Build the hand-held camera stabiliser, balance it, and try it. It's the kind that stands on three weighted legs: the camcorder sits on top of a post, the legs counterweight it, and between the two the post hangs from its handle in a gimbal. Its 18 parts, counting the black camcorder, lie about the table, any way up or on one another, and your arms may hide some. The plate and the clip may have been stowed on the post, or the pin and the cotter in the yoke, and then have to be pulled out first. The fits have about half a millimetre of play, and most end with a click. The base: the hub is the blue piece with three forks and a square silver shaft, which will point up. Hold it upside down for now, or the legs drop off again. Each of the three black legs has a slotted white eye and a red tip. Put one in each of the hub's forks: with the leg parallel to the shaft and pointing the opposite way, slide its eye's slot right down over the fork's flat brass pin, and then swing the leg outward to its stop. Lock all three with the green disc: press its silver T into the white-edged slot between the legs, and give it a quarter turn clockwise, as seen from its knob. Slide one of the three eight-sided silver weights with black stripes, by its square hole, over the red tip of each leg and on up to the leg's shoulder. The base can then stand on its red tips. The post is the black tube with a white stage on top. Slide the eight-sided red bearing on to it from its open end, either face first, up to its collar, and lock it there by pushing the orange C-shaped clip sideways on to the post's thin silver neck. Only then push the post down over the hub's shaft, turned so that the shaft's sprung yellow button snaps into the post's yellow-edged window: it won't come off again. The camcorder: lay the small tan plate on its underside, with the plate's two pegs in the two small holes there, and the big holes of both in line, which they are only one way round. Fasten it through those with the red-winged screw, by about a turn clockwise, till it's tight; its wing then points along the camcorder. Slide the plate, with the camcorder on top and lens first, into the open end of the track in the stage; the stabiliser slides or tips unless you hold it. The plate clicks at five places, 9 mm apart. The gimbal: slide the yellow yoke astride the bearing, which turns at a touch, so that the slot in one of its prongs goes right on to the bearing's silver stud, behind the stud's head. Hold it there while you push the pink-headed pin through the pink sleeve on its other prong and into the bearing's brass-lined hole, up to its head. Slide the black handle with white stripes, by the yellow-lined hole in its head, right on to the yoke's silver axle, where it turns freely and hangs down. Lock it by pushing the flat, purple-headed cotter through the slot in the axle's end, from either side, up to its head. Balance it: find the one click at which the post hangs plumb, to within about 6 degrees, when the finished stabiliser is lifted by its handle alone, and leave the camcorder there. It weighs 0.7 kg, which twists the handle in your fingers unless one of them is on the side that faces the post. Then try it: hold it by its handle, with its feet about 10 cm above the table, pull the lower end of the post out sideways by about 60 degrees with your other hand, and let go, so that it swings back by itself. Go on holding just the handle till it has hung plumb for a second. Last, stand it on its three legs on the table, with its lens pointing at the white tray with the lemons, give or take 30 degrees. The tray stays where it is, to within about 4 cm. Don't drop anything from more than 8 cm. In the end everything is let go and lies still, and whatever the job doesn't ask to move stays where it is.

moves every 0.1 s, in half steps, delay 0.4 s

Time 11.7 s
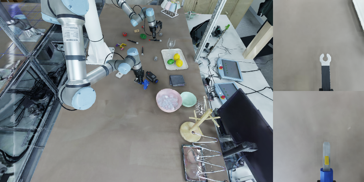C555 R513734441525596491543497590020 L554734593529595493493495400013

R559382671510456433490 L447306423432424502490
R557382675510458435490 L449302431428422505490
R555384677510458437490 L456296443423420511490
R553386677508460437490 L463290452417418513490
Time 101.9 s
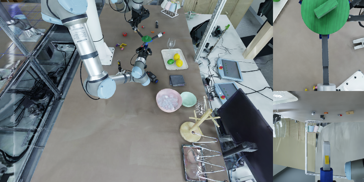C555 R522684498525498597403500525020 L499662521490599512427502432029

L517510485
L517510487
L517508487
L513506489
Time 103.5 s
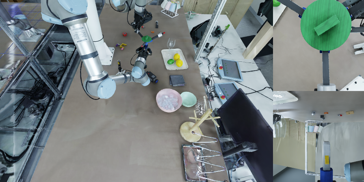C555 R522684498525498597403500525020 L503664517490599513427502432029

hold
hold
hold
hold
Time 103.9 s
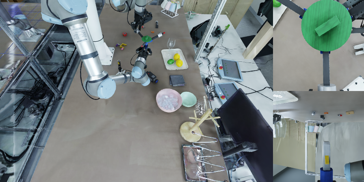C555 R522684498525498597403500525020 L504664517491599512427502432046

hold
hold
hold
hold
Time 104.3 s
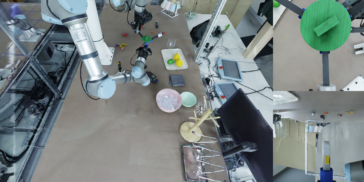C555 R522684498525498597403500525020 L504664517491599513427502432046

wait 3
L502478498
L504458494
L508430493500498500500
L512410495
L521412509500490498500
L527418522500484498500
L539458548500474498500
L549492569500466496500
L556538593500458496500
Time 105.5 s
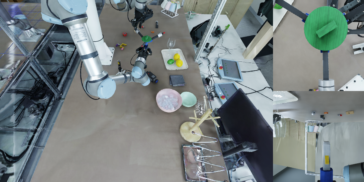C555 R522684498525498597403500525020 L505656516491599513427502431046

L563580614500452496500
L568604626500446494500
L571618636500444494500
L573622642500440494500
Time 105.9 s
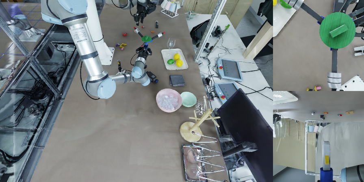C555 R522684498525498597403500525020 L509650521491599512434503425046

L575622645500438494500
L578618649500438494500
L580616653500436494500
L582612655500436494500
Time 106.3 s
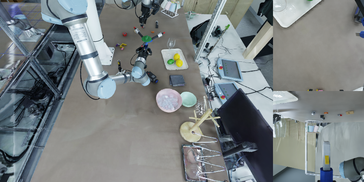C555 R522684498525498597403500525020 L518663537491599509454504411046

L582610657499434492500
L584608657499434492500
L584606657499432492500
L586604657499432492500
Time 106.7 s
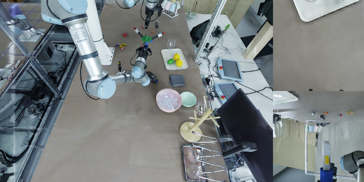C555 R522684498525498597403500525020 L528678555491599507479505402046

L586604659500432494500
L587604661500432494500
L587606661500432494500
L587604661500432494500
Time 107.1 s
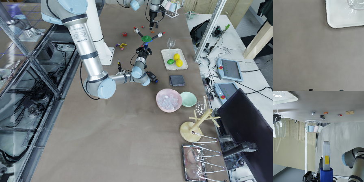C555 R522684498525498597403500525020 L538690573493600504507505400046

L587606661500432494500
L587606661500432494500
L587606661500432494500
L584604659500432494500
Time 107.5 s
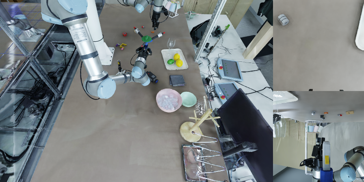C555 R522684498525498597403500525020 L549703592495600502535504407046

L584602657500434494500
L575592643500440494500
L568584630500446494500
L548560595500460496500
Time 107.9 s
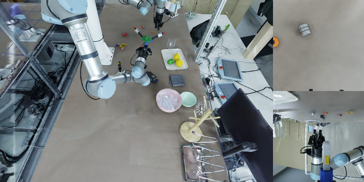C555 R522684498525498597403500525020 L560715610497600501560502420046

L530540564500474498500
L514524537500486498500
L505514520502492500500
L503508512
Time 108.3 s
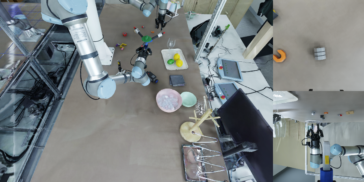C555 R522684498525498597403500525020 L569726627500600500578500437046

L501504508
L500504506
hold
hold
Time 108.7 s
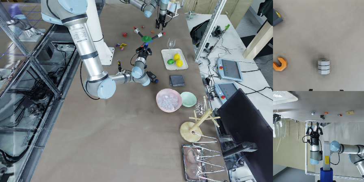C555 R522684498525498597403500525020 L571728630500600500582500442046

hold
hold
hold
L506526506498502500500
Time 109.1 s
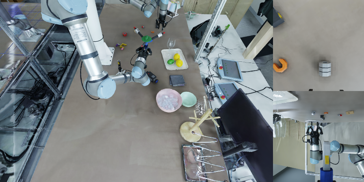C555 R522684498525498597403500525020 L571729631500600501582500443046

L513552513
L517574519496502498500
L519590519
L515586513
L511580509
L506572504
L504566500
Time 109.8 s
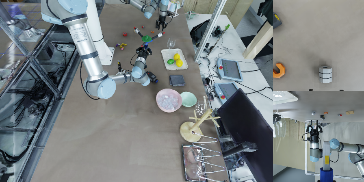C555 R522684498525498597403500525020 L573735634501600500582500443046

L502548496
L500532494
L500518494
L500510494
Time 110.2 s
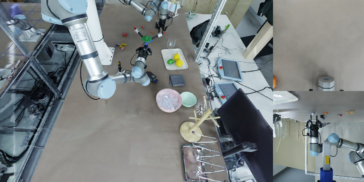C555 R522684498525498597403500525020 L574745635501600500582499442046

L500506494
L500502494
L500502496
hold
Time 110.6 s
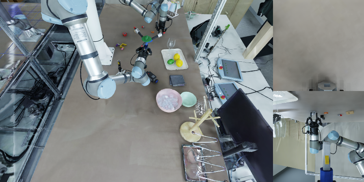C555 R522684498525498597403500525020 L574748635501600500582499442046

hold
hold
hold
hold
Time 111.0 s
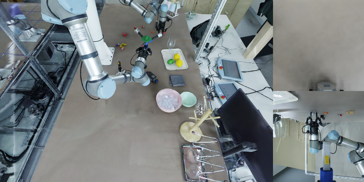C555 R522684498525498597403500525020 L574749635501600499582499442046

L500498500500500500460
L500498500500500500460
L500498500500500500460
hold
L500498500500500500462
L500500500500500500471
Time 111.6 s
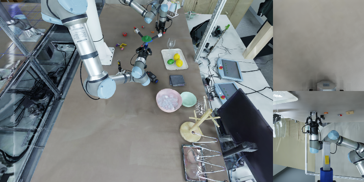C555 R522684498525498597403500525020 L574749635501600499582499442046

L500500500500500500471
L500500502500500500471
hold
hold
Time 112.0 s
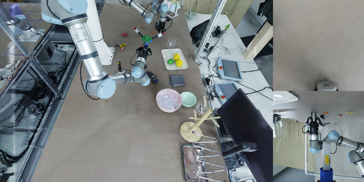C555 R522684498525498597403500525020 L574749635501600499582499442029

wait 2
L500476500
L500450500
L495414488
L492386476498500502490
L483364453496498502490
L476352433496496502490
L466344412494496502490
L461340396494494502490
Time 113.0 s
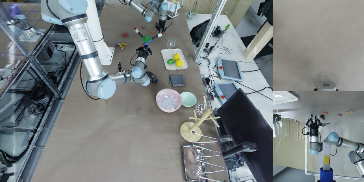C555 R522684498525498597403500525020 L574742634501600499582499442029

L456338383494494502490
L454338375492494503490
L451340369492494505490
L451342365492494505490
